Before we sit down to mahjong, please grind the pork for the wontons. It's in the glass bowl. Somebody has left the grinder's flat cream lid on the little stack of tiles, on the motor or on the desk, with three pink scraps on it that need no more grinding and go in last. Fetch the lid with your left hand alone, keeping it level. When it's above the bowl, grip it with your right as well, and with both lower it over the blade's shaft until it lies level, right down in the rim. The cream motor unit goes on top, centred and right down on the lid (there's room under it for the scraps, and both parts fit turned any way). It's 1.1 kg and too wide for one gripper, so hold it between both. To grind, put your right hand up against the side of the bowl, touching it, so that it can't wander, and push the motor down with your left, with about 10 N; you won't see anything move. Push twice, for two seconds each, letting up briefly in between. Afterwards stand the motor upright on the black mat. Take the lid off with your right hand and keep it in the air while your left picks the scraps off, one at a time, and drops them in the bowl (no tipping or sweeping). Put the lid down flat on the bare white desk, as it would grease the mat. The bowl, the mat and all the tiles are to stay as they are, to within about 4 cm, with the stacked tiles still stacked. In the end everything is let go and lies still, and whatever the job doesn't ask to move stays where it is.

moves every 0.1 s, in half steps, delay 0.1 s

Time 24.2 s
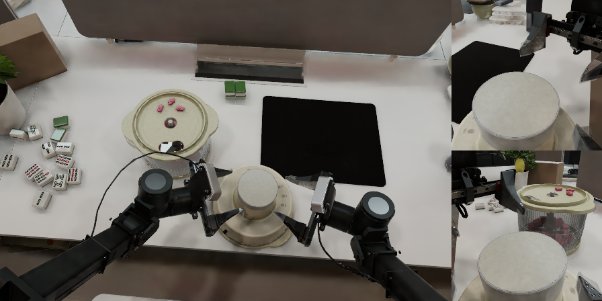C564 R535680310409511540540499592086 L510680311593525527528500404086

R487536511 L514540507
R483540515 L521544509
R481534515 L523536509
R481524515 L521528511
R483512513 L517516509
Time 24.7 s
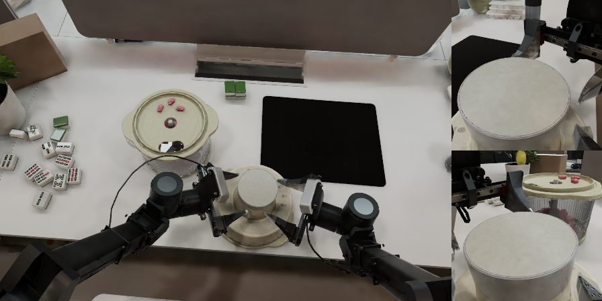C564 R531689312409512539539500592086 L515689312593525526527500404086

R487508511 L513510509
R490500507502502502484 L510502503502498498484
R494498500502500502484 L506500498502500498484
R490496493500494502491 L505496492500504498489
R487494489500492500491 L509494487502506498489
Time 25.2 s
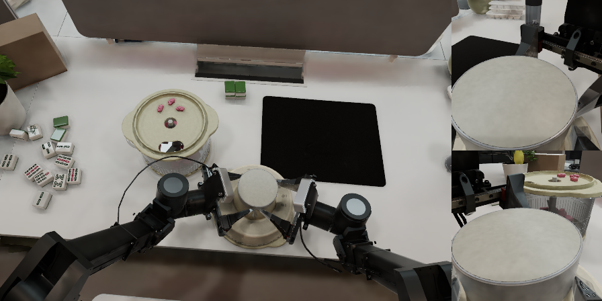C564 R529691314409511540540499591080 L517690313593524526527500404083

R481494483502488502491 L515492481502510496489
R477494477500484502490 L518488473502514494490
R477484477506484502490 L518478475505514492490
R477478477508484503490 L521466477509514489490
R477470477512482503490 L523456477511516487490
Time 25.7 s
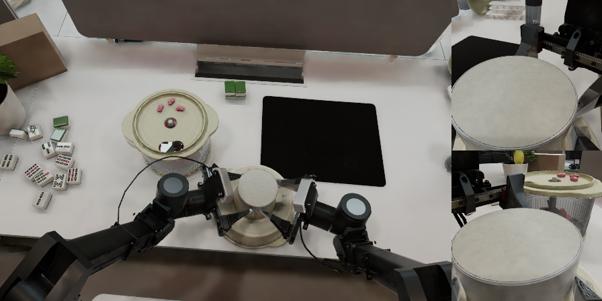C564 R529691314409511540540499591080 L517690313593524526527500404083

R475462478516482503490 L523446477515516485490
R475452478516482505490 L523434477517516485490
R475444478518480505490 L525424476519518483490
R475434478520480505490 L523416477519516483490
R477430477520482505490 L525412476519516483490
R477442477518482505490 L524424474517516485490
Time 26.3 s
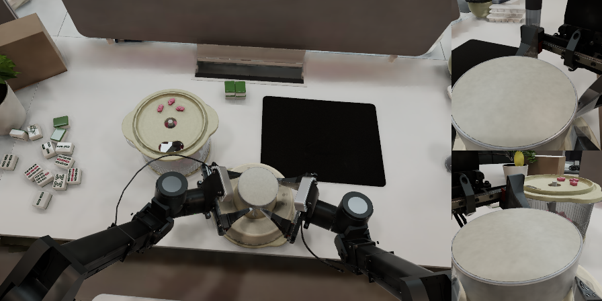C564 R529686314409511540540498591080 L517686313594523526527501404083

R477456477516482505490 L525438476515516487490
R475464478514480503490 L523446477515516487490
R475464478516480503490 L525446476515516485490
R475464478516482503490 L524444474515516485490
R477462477516482503490 L524444474517518485490
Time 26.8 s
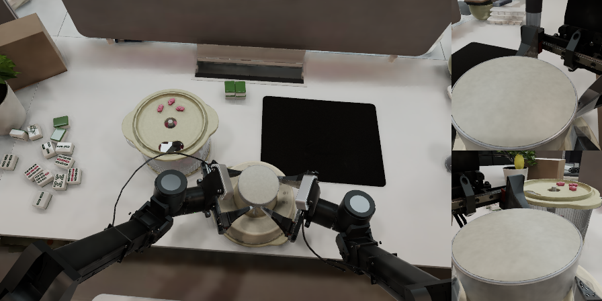C564 R529685314409511540540499592080 L517685313594523526527500404082

R477462477516482503490 L524444474517518485490
R475464478518482505490 L524444474517518485490
R475464478518482505490 L524444474517516485490
R477462477518482505490 L524444474517516485490
R477462477518482505490 L525444476517518485490
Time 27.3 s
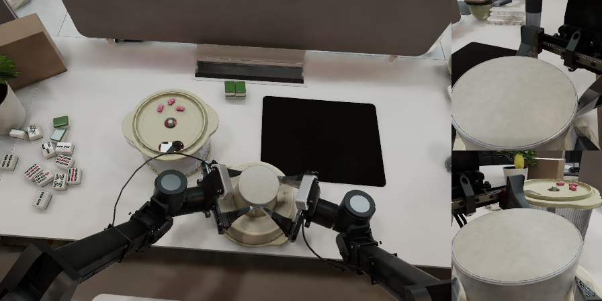C564 R529685314409511540540499592080 L517685313594523526527500404082

R477462477518482503490 L525444476517518485490
R476450475518482503490 L524432474517518485490
R478440475516482503490 L526420472517518485490
R480426473518480505490 L528406470517516485490
R482418469518480505490 L530398466517516485490
R486406465516480503490 L532384462517516485490
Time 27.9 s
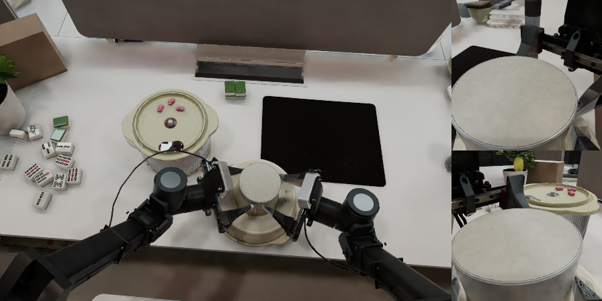C564 R530681313409511541541498591080 L517680313594523526527501404082

R490398463516480503490 L532376460515516485490
R482386469516480503490 L524366466515516485490
R472380476514482503490 L514362473513516487490
R459378485514482503490 L501364482513518487490
R447380491514482505490 L489370489513518487490
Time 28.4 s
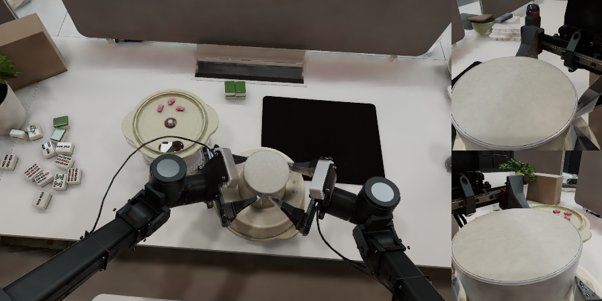C564 R530660314409510540540497592080 L518659313594522527527502404082

R436386498514482505490 L478380495513520489490
R430388502514482505490 L472386500513520491490
R426402505514482505490 L470404502513520491490
R424416505514482505490 L470420502513520491490
R434432498514484505490 L480436497511522491490
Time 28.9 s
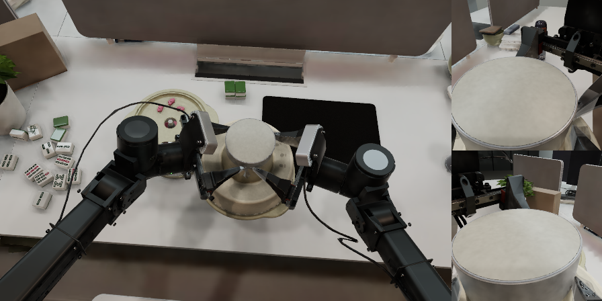C564 R520644321409509540540497592080 L508644321594522527528502404082

R432436500514484505490 L480444497512522493490
R424434505516482507490 L474444504514522493490
R430436500516482507490 L478448499513522491490
R428440500516484507490 L478454499513524491490
R420440505516484507490 L472456504513524491490
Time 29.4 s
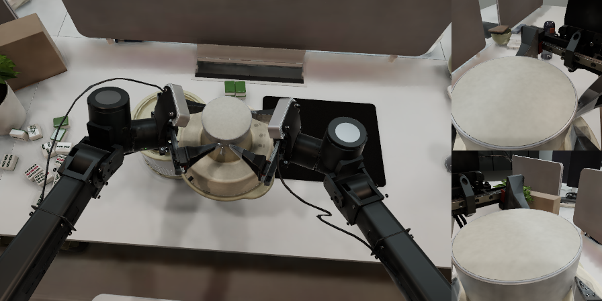C564 R509640331409510540540498592080 L497639330593523527528501404082

R424440501519484509490 L478458499513524491490
R424444499517482509490 L480462497513524491490
R418444503517482509490 L476464503511526491490
R424442497519484509490 L480464497511526491490
R422444495519484509490 L482466495511526489490
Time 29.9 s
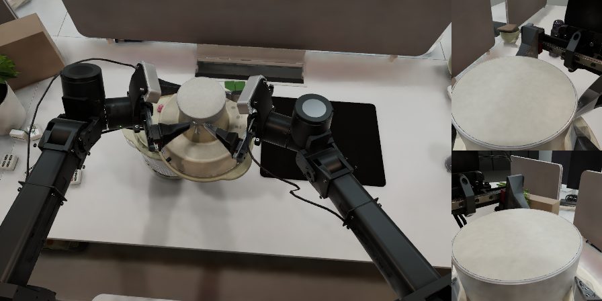C564 R497639341409510540540498592080 L484639341593523527528501404082

R416444497519482511490 L478466501511526489490
R421444493519484511490 L484466497511526487490
R419446491517484511490 L484470497509526487490
R419446491517482511490 L484468497509526485490
R421446487519482511490 L488470495511526485490
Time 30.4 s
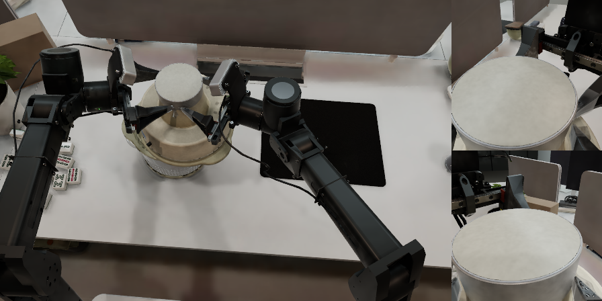C564 R485640351409510540540498592080 L473640351593523527528501404082

R438444472517482509490 L507468480509526485490
R446446465519482511490 L514468473511526485490
R448446465519482511490 L516468473511526485490
R446446465521484511490 L516470475511526483490
R449446461519484511490 L520470473511526483490
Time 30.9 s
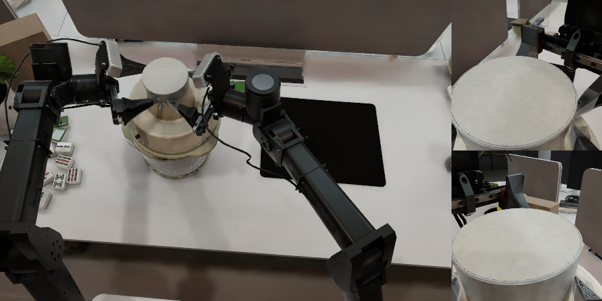C564 R478644357409511539540499592080 L465644357593524527528501404082

R453442459519484511490 L524464470511526483490
R453440457521482513490 L524462468511524483490
R453440457521482513490 L524462468511524481490
R453440457521482513490 L526462470511524481490
R453440459519484513490 L526462472511526481490
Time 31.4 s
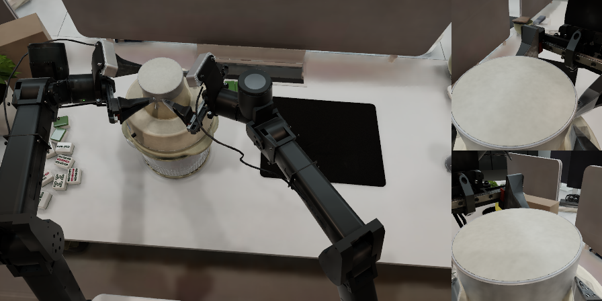C564 R475646360409510539540498592080 L463646359593524528528501404082

R457436455519484511490 L528460468511526481490
R461432448519482511490 L532456462511524481490
R463430446521482513490 L536452460511524481490
R463428446521482513490 L536450460511524483490
R463424446521482513490 L536448460511524483490
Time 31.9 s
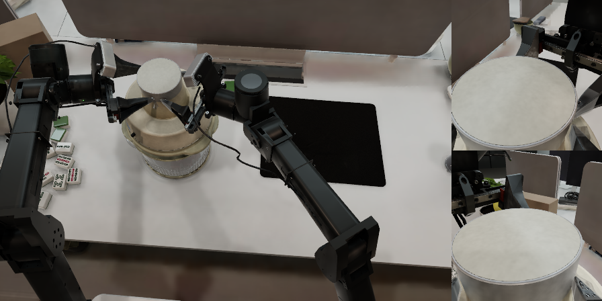C564 R475648361409511540540499592080 L462647360594523527528500404081

R463426446521482513490 L536448460511524483490
R465428446521482513490 L536450460511524483490
R465428446521482513490 L536450460511524483490
R465426448521482513490 L536450460511524483490
R463436446519482513490 L535456458509524483490
R463446446517482513490 L535462458509524483490
R463452446517482513490 L535468458509524483490
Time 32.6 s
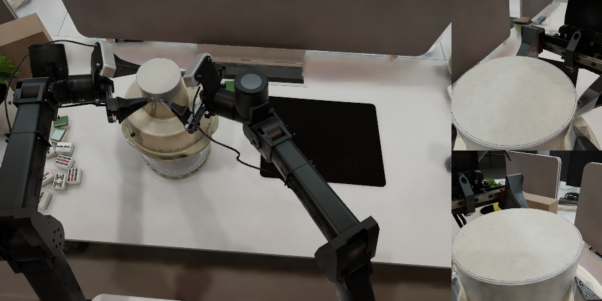C564 R474649361409511540540499592080 L461648360593523527528500404081

R463452446517482513490 L535470458507524484490
R465444446519482513490 L535462458511524483490
R465442448521482513490 L537460458511524481490
R465440448521484511490 L538460460511524481490
R465434448521484513490 L538452460513524481490
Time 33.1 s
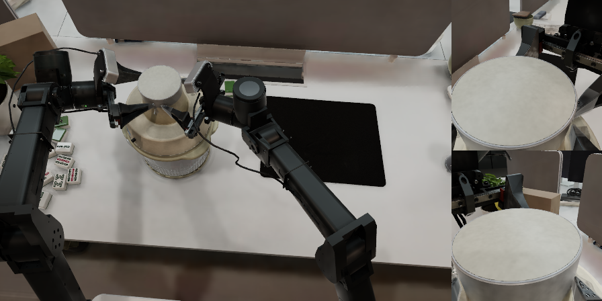C564 R474654360409511539540501592080 L461653359593524527528499404081

R465444450517484511490 L538458462509524483490
R463458452512484507490 L536466466505522486490
R463470454508484505490 L534472470503520488490
R463480456504484504490 L534480472501516488490
R461492456502484502490 L532488474499514490490
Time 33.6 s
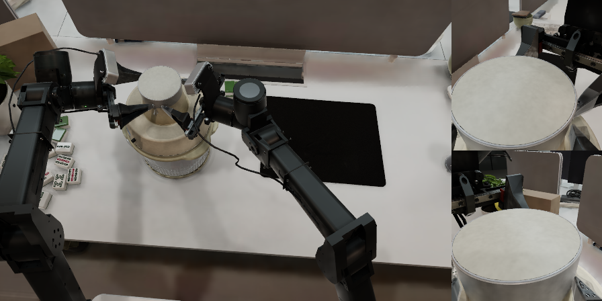C564 R474654360409510540540501592080 L461653359593524527528499404081

R461504458498484500490 L531494478498514492490
R470500468498488500490 L525496482498510496490
R478498475500492500490 L517498485498508496490
R491498489500498498514 L507502492498504500514
R502496500498504498509 L498506498498500502508
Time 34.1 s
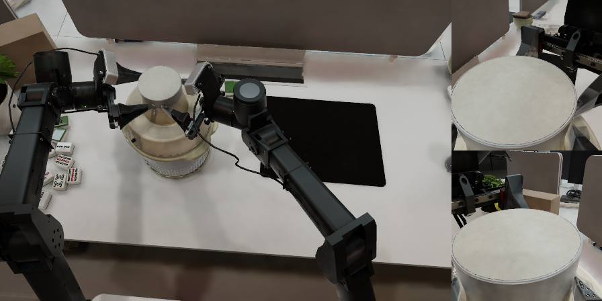C564 R474654360409510540540501592081 L461653359593525527528500404082

R500496500498502498506 L498506496496500502506
R502494500 L498506498
R518490493 L486502493
R531492486 L473500488
R548490473504504500500 L473486482496492500500
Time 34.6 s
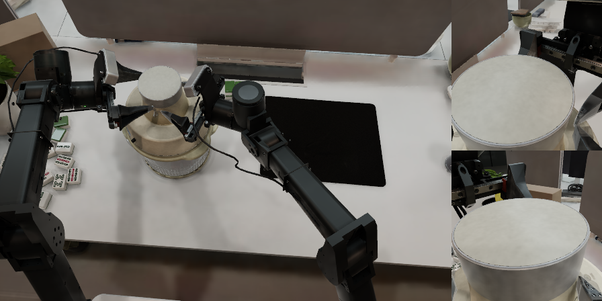C564 R476657358409514539540503592087 L459653359593526527528500404087

R562482464506506502500 L483474479496488500500
R541478475508504502500 L493472484498492502500
R536492474506506500500 L499480488498486504500
R544514463502510498500 L501492486492478504500
R548516461504514498500 L501484488496474506500
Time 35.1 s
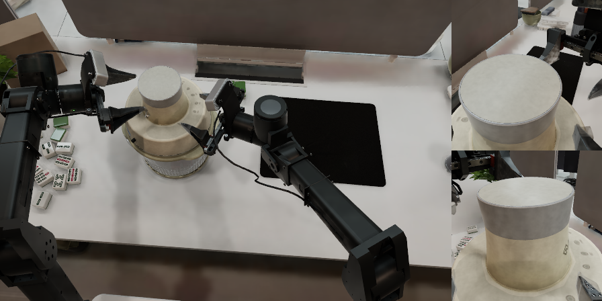C564 R487661350411516542543504590087 L457649355589529536538499408087

R542518465506514498500 L505480490498474506500
R536530468506514498500 L505488492494472506500
R532538466504514498500 L507492490494472506500
R524544472504514498500 L510490493494472504500
R514544475504514498500 L510488499494472504500
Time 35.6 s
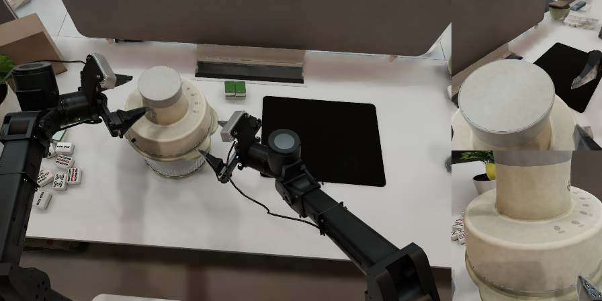C564 R496672341416520551553503585087 L459645352578534552556500417087

R513548477504514498500 L510490503492472504500
R503552488504514498500 L510492505492472504488
R496552500504514498500 L509494509492470504488
R492558506502514498500 L507494512492470504493
R485562515500514498500 L507494514492470504479
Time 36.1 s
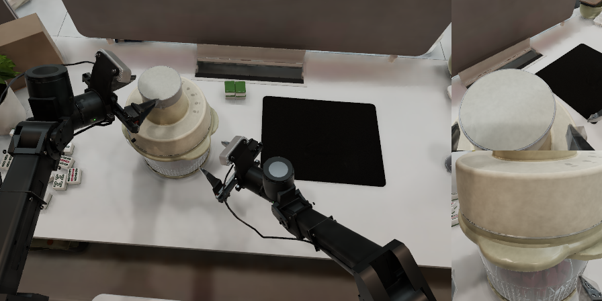C564 R496686337421522557559501581087 L463643354566539564570500429076

R477558523502514498500 L507492516494470504480
R476548526502514498500 L505494514494472504489
R483524519502510500500 L500496508494480502500
R481510523502508502500 L499500510494484502469
R480504527502508502500 L503504512494486502469
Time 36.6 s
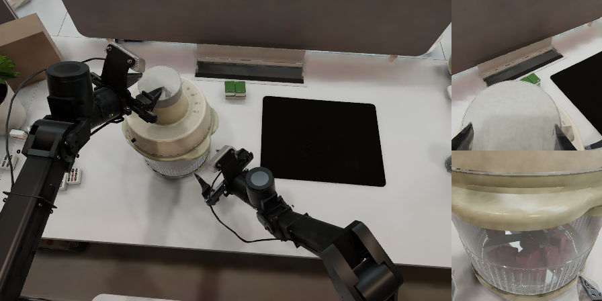C564 R491700341427526563565500576087 L466641357551543574582500443043

R480506525500508500500 L503508512494488502482
R483506521500506500500 L503506510496490502500
R487506517 L500504508496490500500
R491508513 L500504506496492500500
R491504513500504500500 L500504506496494502500
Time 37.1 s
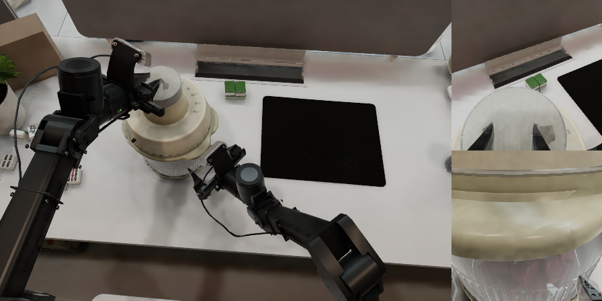C564 R487703345428526565567499574087 L467641359546545576586500448026

R491502513500506500500 L500506506496494502500
R491502513 L500506506498492502500
R493504510 L498504504498492500500
R494502506 L498502504
R494496504 L496502502
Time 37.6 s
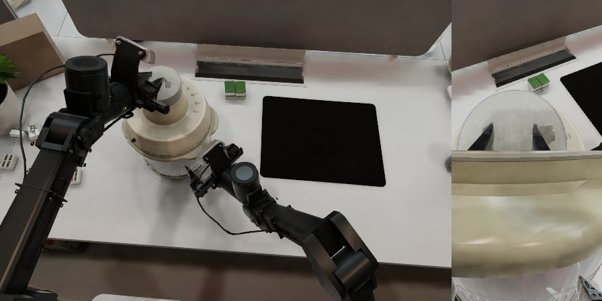C564 R485705346430526566569499573087 L468642360544546577587500451026

R496494504 L496502502
R496492504
R496490504
R496490504
R496492504
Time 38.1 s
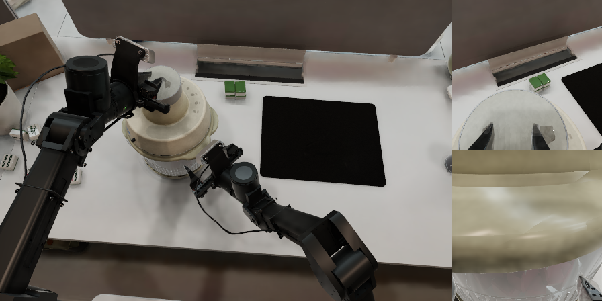C564 R485705347430527566569499573087 L468642360543547577588500452026

R496492504
R496490504 L498512500
R496490504 L498524500
R496490502 L498532496494500502500
R496490502 L498530494490500503500
R496490502 L495540490486500505500
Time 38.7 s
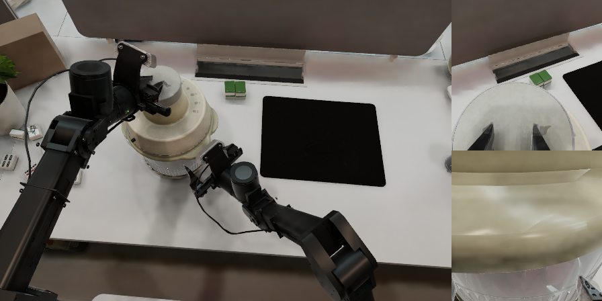C564 R485705347430527566569499573087 L468646361543547577588499452026

R496490502 L493548488482500505500
R496492502 L493556486478498505500
R496492502 L493560484476498505500
R496490502 L493566482474498508500
R496490502 L493570480474498508500
R496492502 L491574481472498508500
R496492502 L489578481470498508500
R496490502 L491582479468498508500
R496490502 L491582479468498508500
R496490502 L491580479468498508500
R496492502 L491580479468498508500
R496492502 L491582479468498508500
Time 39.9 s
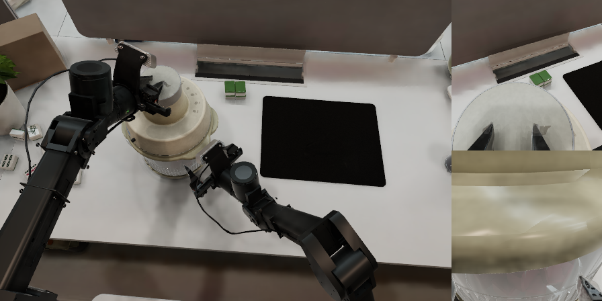C564 R485705347430527566569499573087 L468646361543547577588500452026

R496490502 L491582479468498508500
R496490502 L491580479468498508500
R496492502 L491580479470498508500
R496492502 L491582479470498508500
R496490502 L491580479468498508500
R496492502 L491580479468498508500
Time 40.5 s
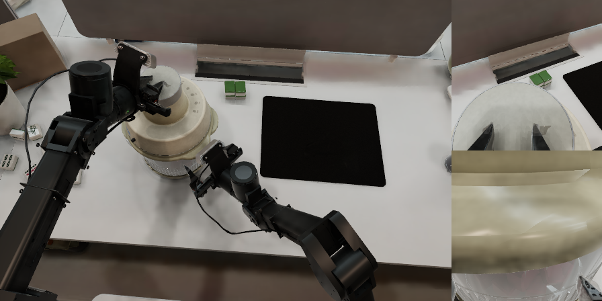C564 R485705347430527566569499573087 L468646361543547577588500452026

R496490502 L491582479468498508500
R496490502 L491580479470498508500
R496492502 L491580479470498508500
R496490502 L491580479468498508500
R496490502 L491580479468498508500
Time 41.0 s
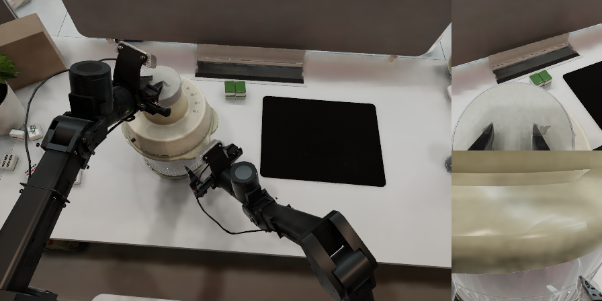C564 R485705347430527566569499573087 L468646361543547577588500452026

R496490502 L491582479468498508500
R496492502 L491580479470498508500
R496492502 L491580479470498508500
R496490502 L491580479468498508500
R496490502 L491580479468498508500
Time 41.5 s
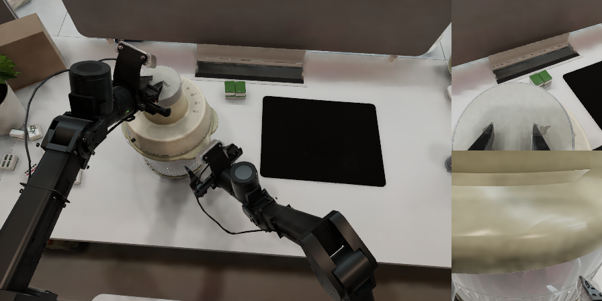C564 R485705347430527566569499573087 L468646361543547577588500452026

R496490502 L491582479468498508500
R496492502 L491582479468498508500
R496492502 L493554484480498505500
R496490502 L497526490490500503500
R496490502 L500504494496500500500
R496492502 L502484496502502500500
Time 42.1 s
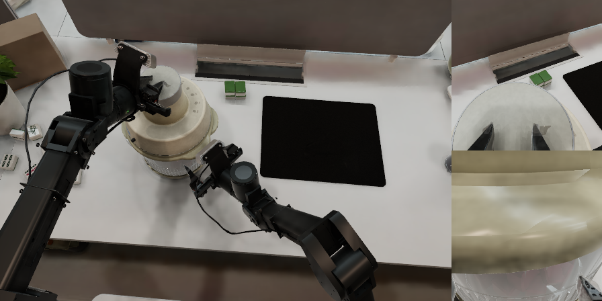C564 R485705347430527566569499573087 L468646361543547577588500452026

R496490502 L502482496
R496490502 L500482498
R496492502 L500496498
R498490502 L502506498
R498490502 L502514498
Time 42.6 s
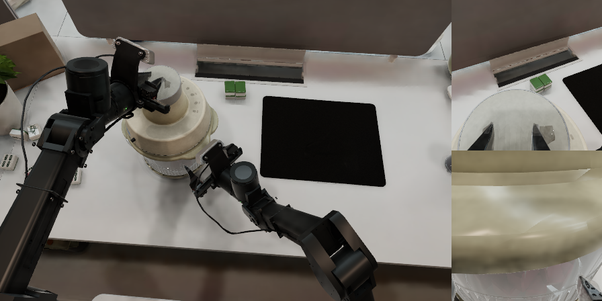C564 R485705347430527566569499573087 L467643361543546578588500452026

R496490502 L500518498
R496492502 L500530496492500502500
R498492502 L498536494488500503500
R498490502 L495544490484500503500
R496490502 L495552488482498505500
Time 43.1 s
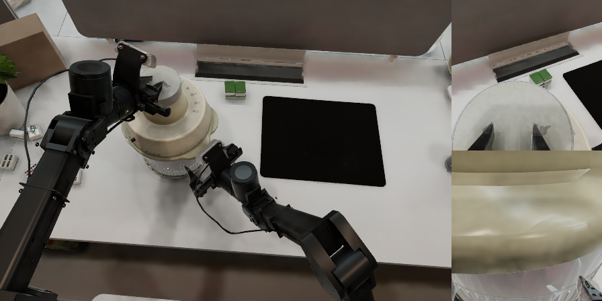C564 R485705347430527566569499573087 L467646361542548577588500452026

R498492502 L493560486478498505500
R498490500 L493566484474498508500
R496490500 L493572482472498508500
R496492502 L491576483472498508500
R498490502 L491580481470498508500
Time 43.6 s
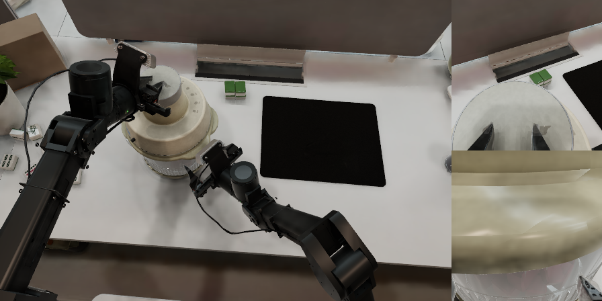C564 R485705347430527566569499573087 L467646361542548577588500452026

R498490502 L491584481468498508500
R498490502 L491590479467498510500
R498492500 L491590479467498510500
R496490502 L491590479466498508500
R496490502 L491590479466498508500
R498492500 L491588479466498508500
R498490502 L491588479466498508500
R496490502 L491588479466498508500
R498490502 L491588479466498508500
R498490502 L491590479466498508500
R498490502 L491588479466498508500
R496490500 L491588479468498508500
R496492502 L491590479468498508500
R498490502 L491588479466498508500
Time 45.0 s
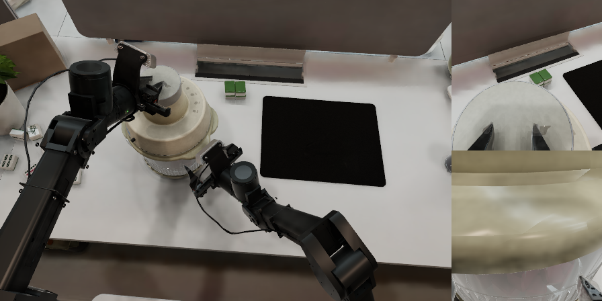C564 R485705347430527566569499573087 L467646361543548577588500452026

R498490500 L491588479466498508500
R498490502 L491590477466498508500
R496490502 L491588479466498508500
R498492502 L491588479466498508500
R498490502 L491588477466498508500
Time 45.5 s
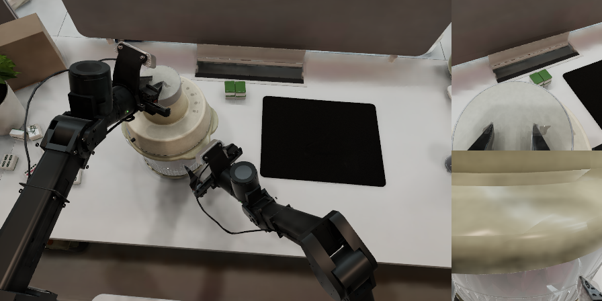C564 R485705347430527566569499573087 L467646361543548577588500452025

R498490502 L491590479466498508500
R496490500 L491590479466498508500
R496490502 L491588477466498508500
R498490502 L491588479466498508500
R498492502 L491590479466498508500
R496490502 L491590479466498508500
R496490500 L495558484478498505500
R498490500 L498528492490500503500
R498490502 L500506496496500500500
R496492502 L502482498504502498500
R496492502 L502482498
R498490502 L502482498
R507490490 L495482490500502500519
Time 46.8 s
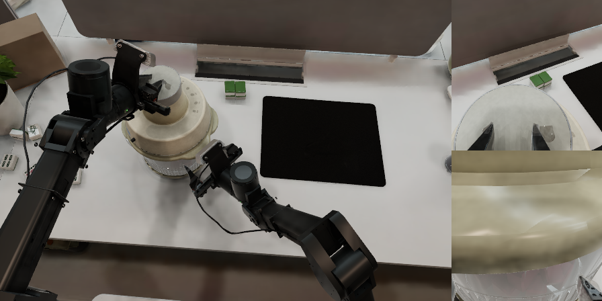C564 R485705347430527566569499573087 L467643361543546578588500452025

R519490479 L491486485498502500519
R538486462502498502500 L491490481500510500520
R551480453502494502500 L493492480504518498512
R536482468504494502500 L497496486504516498506
R530468472504492504500 L499500488504518498516
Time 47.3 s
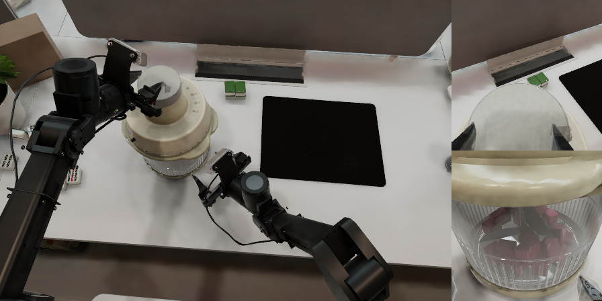C564 R492703339429526565568500574087 L465642358548545575585499447053

R534456464504490502500 L497500484506522498515
R538444460506488504500 L495498482508524498508
R528438474504488502500 L495498482508526498518
R515436483502488502500 L497498482508528498518
R509430487502488500500 L495500482508528496510
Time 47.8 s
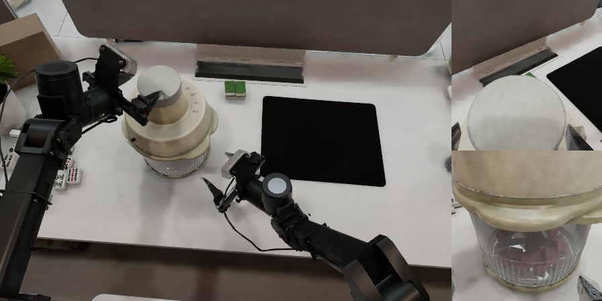C564 R498691333423521561562500578087 L463642356559541569576499435079

R505460492500492500500 L499502488504520498500
R496462502500492500500 L498504492504520498500
R491452511500492498500 L494506494504524496500
R489434517502490500500 L492506493504528494500
R495458508500492500500 L498504492502520496500
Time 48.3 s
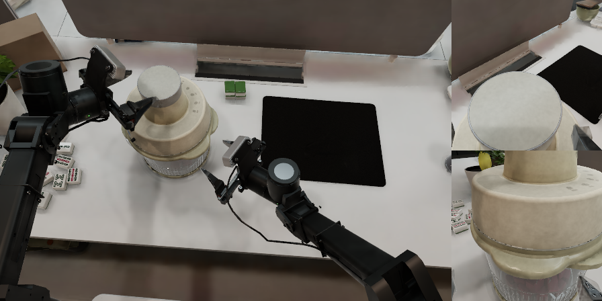C564 R496674335418517555556499583087 L460643355572536559564500423085

R489470515498492500500 L502502494502520496500
R480464527498490500500 L500502500504524496500
R472452536500490502500 L496506502504528494500
R483478521498492500500 L498506498502520496500
R482486525498492498500 L500502496502520496500
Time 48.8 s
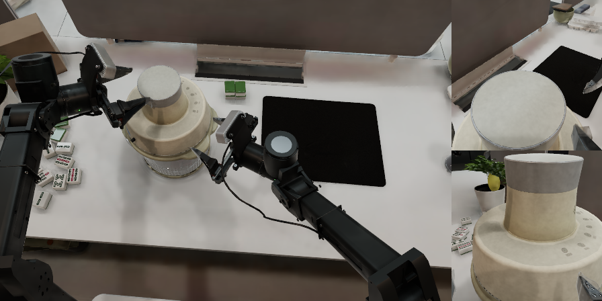C564 R491663341414514550550498586087 L458644357581533549552500415085

R472478538498490500500 L498500498502524494500
R471470542500490500500 L494504498502526492500
R480484527498494500500 L498506496500520494500
R483492523496494498500 L500502492500516494500
R486494525498494500500 L499498490500516494500
